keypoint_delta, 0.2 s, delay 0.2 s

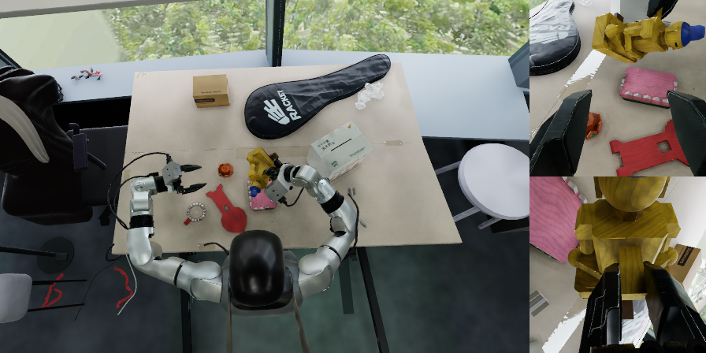R 9 877 318, -60 75 29, -61 -66 44, 16. L -204 850 301, 90 29 32, 33 -1 -94, 54. Camera 1039, 0 94 33, 100 0 0

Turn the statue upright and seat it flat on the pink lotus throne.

R505497514470482464494507459 L496498499498498508499498499
